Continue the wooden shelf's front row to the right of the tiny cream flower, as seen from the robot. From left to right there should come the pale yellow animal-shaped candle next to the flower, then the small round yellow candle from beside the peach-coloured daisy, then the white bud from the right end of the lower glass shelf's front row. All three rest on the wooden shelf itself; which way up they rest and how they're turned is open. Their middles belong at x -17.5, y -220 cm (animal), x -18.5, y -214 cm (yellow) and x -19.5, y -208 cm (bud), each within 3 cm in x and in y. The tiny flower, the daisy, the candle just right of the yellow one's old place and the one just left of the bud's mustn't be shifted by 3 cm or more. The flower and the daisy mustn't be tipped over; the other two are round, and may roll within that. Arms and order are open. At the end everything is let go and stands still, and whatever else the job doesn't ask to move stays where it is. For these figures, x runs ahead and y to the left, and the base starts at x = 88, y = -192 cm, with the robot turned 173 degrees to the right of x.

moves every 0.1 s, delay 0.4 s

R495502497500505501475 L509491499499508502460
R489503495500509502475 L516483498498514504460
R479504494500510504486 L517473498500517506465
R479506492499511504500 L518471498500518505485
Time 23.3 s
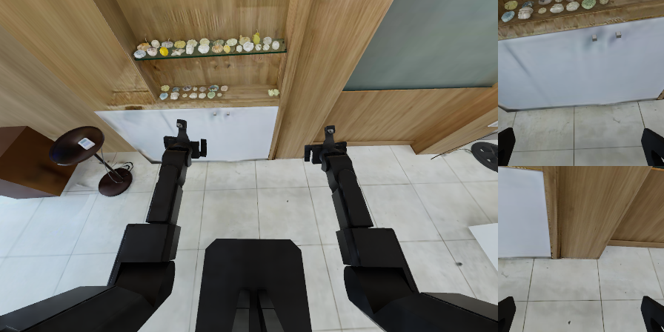C561 R572636347509557582599485500099e576609230 L440630351492552585599514500099e431608233

R482507491499511504500 L519471499500518505500
R482507492499510504500 L518469501501517506500
R482507492499510504500 L519470501501517506500
R482507492499511504500e482501502 L520472500500518505500
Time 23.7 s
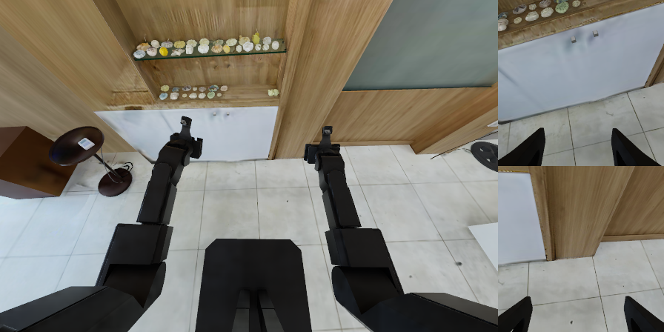C561 R569636345521557580598487484073e568611230 L448625349509556582595518477049e425606235

R482510491498511503500e486500503 L519472500500518505500
R478510493498508502500 L517472500500517506500
R480509493499510503500 L519473500500517506500
R478508494499510505500 L520473500500517505500
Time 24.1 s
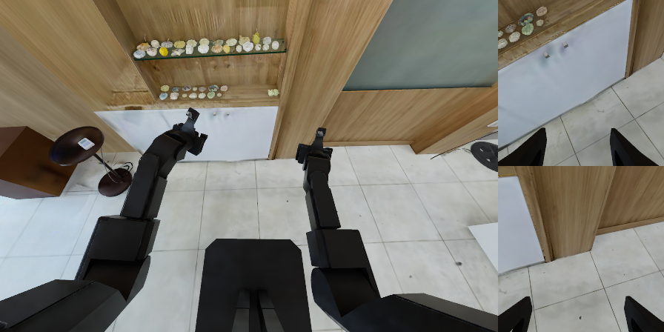C561 R564637342532557576594492466073e557612230 L457615347527559576585523452049e417602240

R480508493498510504500e489498510 L519474500500518505500
R485507494499511503500e496498513 L518474500500518506500
R487502503e505499513 L508485502500509504500e493488518
R489502501500505501500 L509486502500509503500
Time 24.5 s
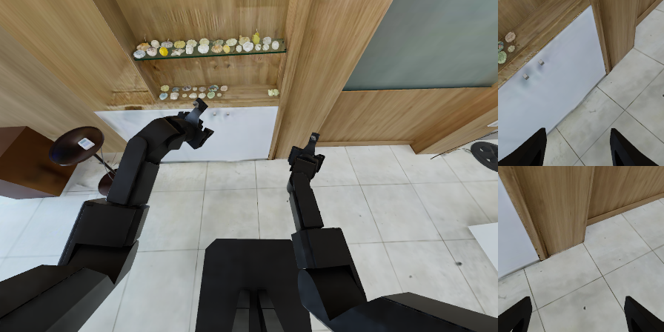C561 R557641339540560570589495454073e550612231 L466605346541563566568527432049e411597249

R487503497499508502500 L515486496497514505500
R481506496499510504500e486496515 L517477501499517506500
R484502500500506503500e498497515 L508482506501509503500e496484522
R485501503500503500500 L507490503499508504500
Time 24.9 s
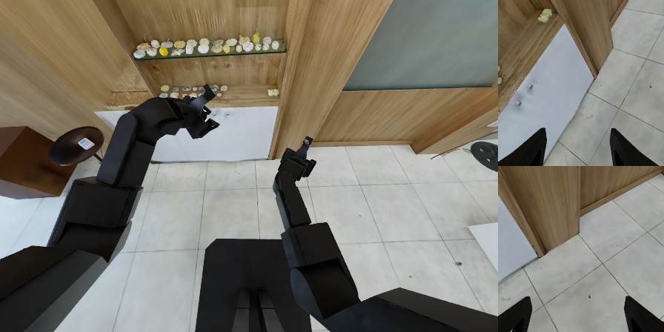C561 R554643336547561564582497443073e546611234 L472598344551566556551530419049e408590259

R497505502500506500500 L512492497496513505500
R495512503498505502500e501497516 L514484503498513505500
R494507503499502501500e509498516 L505488507500506503500e500486518
R497501507501499498500 L504497502499504502500
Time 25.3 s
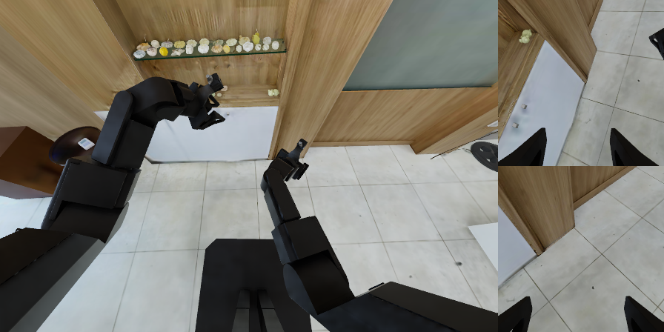C561 R548644335552562558575499434073e543610238 L479591343557569545532531411049e407584268

R505503506 L506506501498503501500
R503506505e511498512 L508508505
R505504505e515498514 L507507507
R507498509501498497500 L510506504
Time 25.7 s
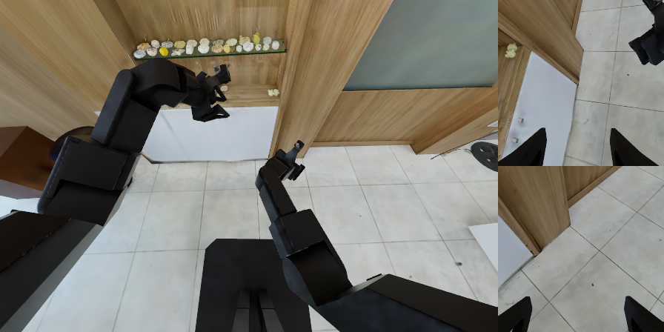C561 R546647335554564556572501430073e544609243 L483585343559572536518532407049e408579275

R505500506 L509506504
R501502504 L507506504
R502503504e510497511 L507506504
R503502505e512497513 L507506503
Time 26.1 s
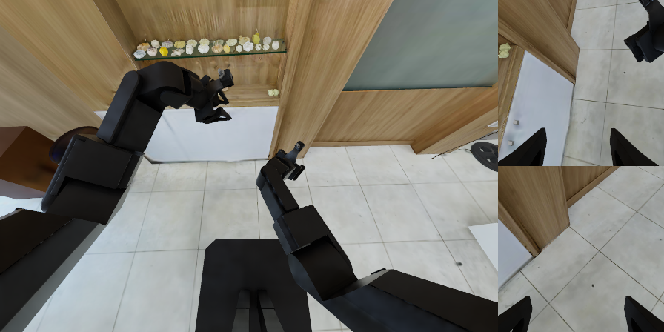C561 R548649336554564554571500429073e547609245 L485588344559572535517531407049e409580276

R506496508501499497500 L505504502
R503497504 L503502501
R500499502 L502502501
L502502501
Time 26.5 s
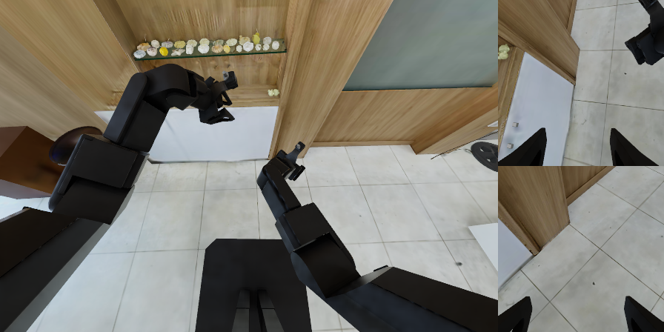C561 R548651337553565554571501430073e549609247 L487589345559572535517531407049e411580276

L502501501
R500499502 L502502501
R500499502 L502501501
L502500501
hold
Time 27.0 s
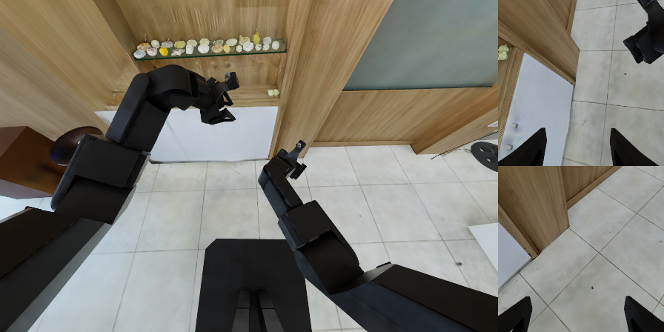C561 R549650337554565554571500430073e551608248 L487590345559573535517531406049e411581276

hold
hold
B505501501
B510501501
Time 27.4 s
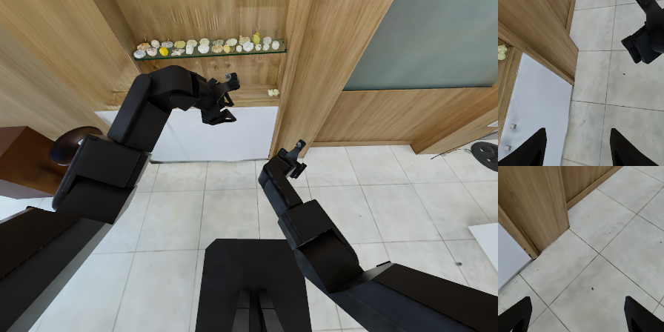C561 R549650338554564554571500430073e551608249 L488590346559573534517531406049e412581277

B515502501
B519502501
B521503501
B521503501
B521504501
B521504501
B521504502
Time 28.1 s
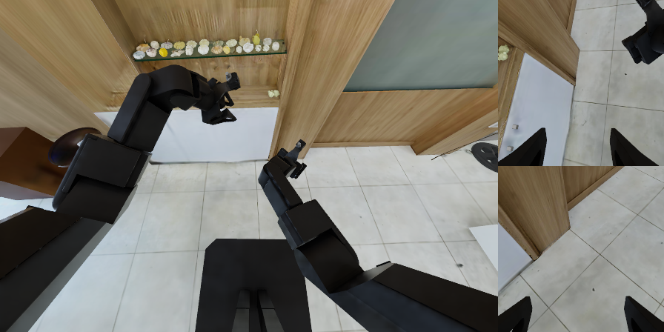C561 R554646340554564554571500429073e556604251 L493586348560573534516531406049e416577279

B521504502
B521503502
B520503501
B520503501
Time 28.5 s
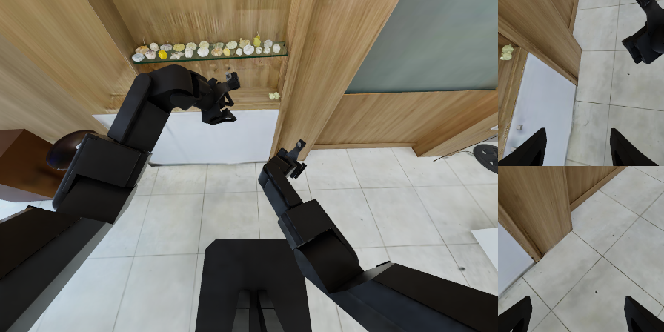C561 R546648338554564555571500430073e549606249 L485588346559573535517531406049e409579277

B520504501
B520504502
B521504502
B521504502
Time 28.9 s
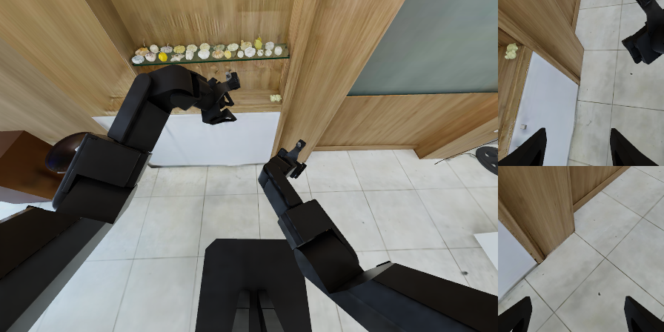C561 R552644339553564555572500431073e555602250 L490584346559573535518531407049e415575276

B521503502
B521503501
B521503502
B521504501
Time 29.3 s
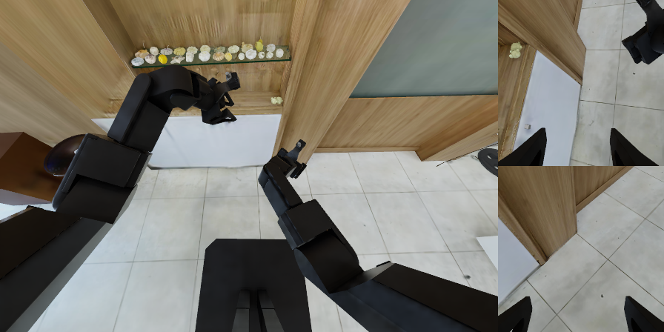C561 R548648342554564555571500430073e550606253 L487588350559573535517531406049e411578281

B521504502
B520504502
B520504502
B520504502
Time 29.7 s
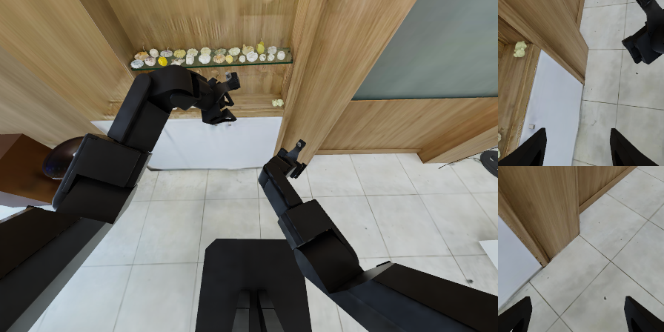C561 R550648338553564555572500431073e553606249 L489588345559573535518531407049e413578276

B520503501
B521503501
B521503501
B521504501
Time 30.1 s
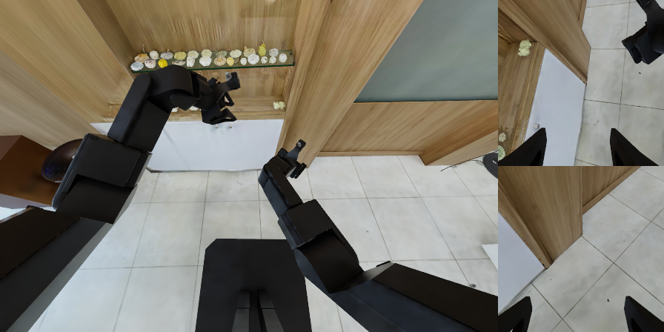C561 R543648339554564554571500429073e545606250 L482588347560573534517531406049e406579279

B521504502
B521504502
B521504502
B521503502
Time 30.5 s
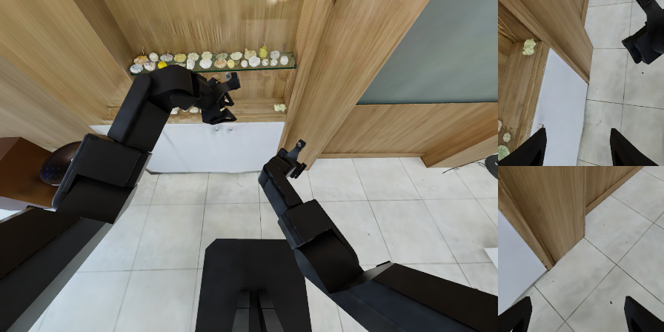C561 R547649343553564555572500430073e550607254 L486589350559573535518531407049e410580280

B521503502
B520503501
B520504501
B520504502
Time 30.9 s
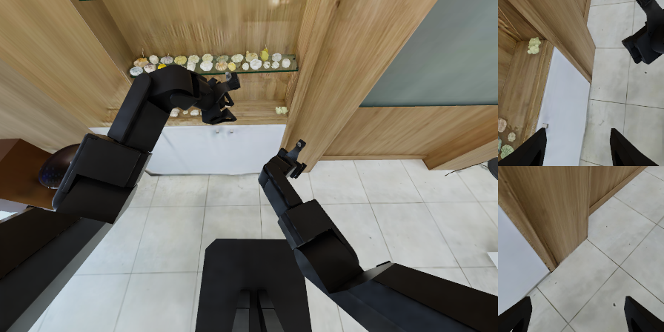C560 R549646346553564556572500431073e553605257 L488586352559573536518531407049e413577282

B520504502
B521504502
B521504501
B521503501
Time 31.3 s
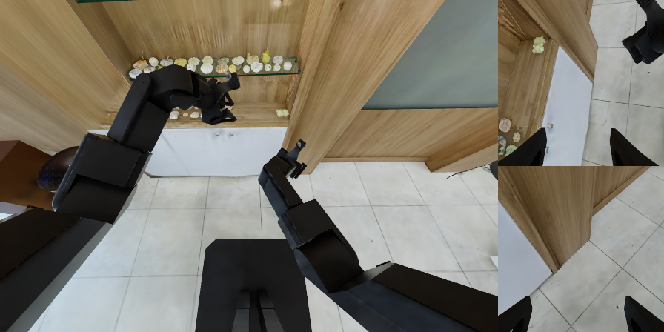C561 R552648338553564555572500430073e555606250 L491588346559573535518531407049e415579276

B521503502
B521503502
B521504502
B521504502
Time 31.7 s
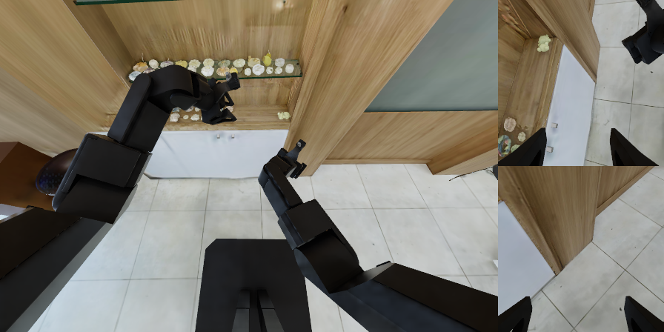C561 R552648341553564555572500430073e555606252 L491588349559573535518531407049e415579279

B521504501
B521504501
B521503501
B520503502
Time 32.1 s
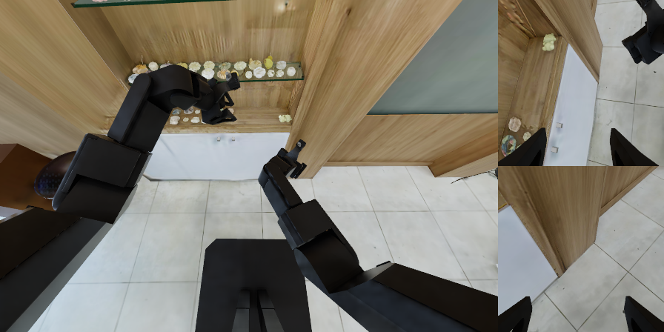C561 R548647340554564554571500430073e550605251 L487587348560573534517531406049e411578280

B520503502
B520504502
B520504502
B521504501
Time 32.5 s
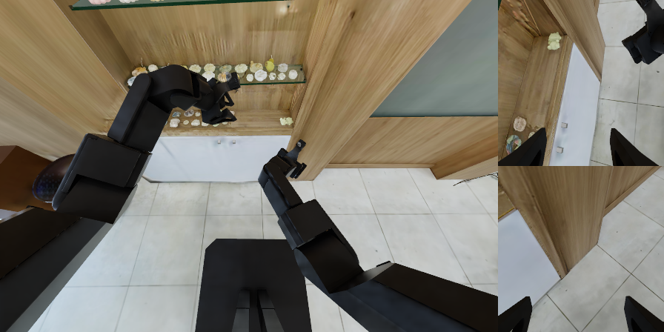C561 R548649338552564556573500432073e552607249 L486589344558573536519531407049e412580273

B521504501
B521503502
B521503502
B521503502
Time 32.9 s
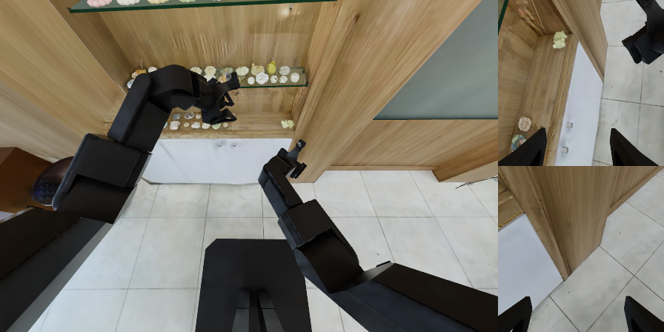C560 R549646339554564555571500430073e551604250 L487586346559573535517531406049e411577277

B521504502
B521504501
B521504501
B521504501
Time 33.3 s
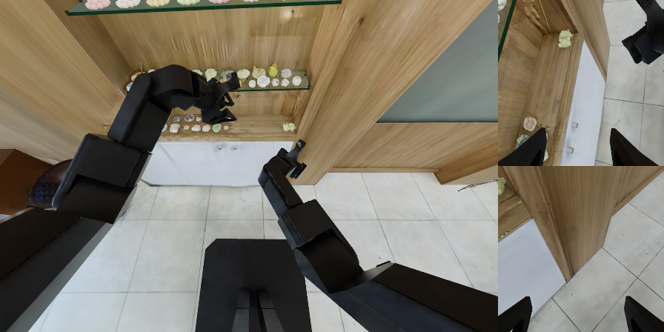C561 R553647340553564555572500430073e556605251 L492587348559573535518531407049e417577278

B520503502
B520503502
B520503502
B520504502
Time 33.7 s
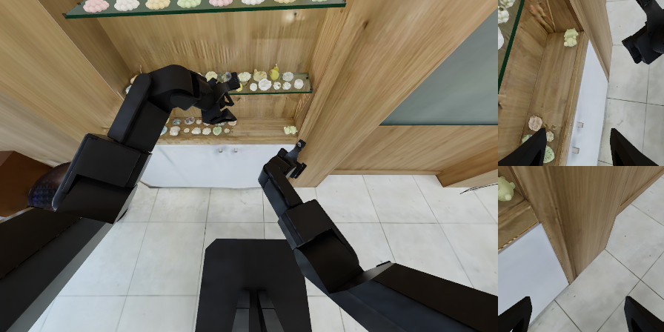C561 R547648337554564555571500430073e549606248 L486588345559573535517531406049e410579276

B521504502
B521504501
B521504501
B521503501
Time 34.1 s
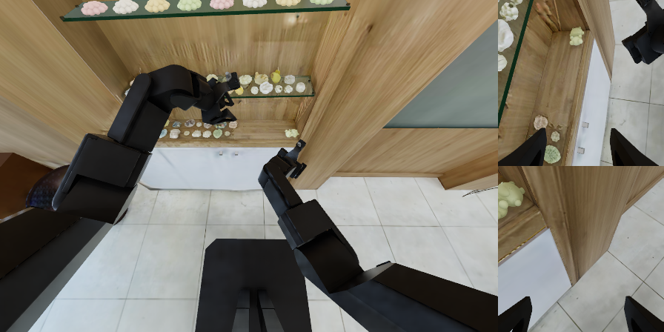C561 R551648342554564555571500430073e553606253 L489588350559573535517531406049e414578281

B521503502
B521503502
B521504502
B521504502
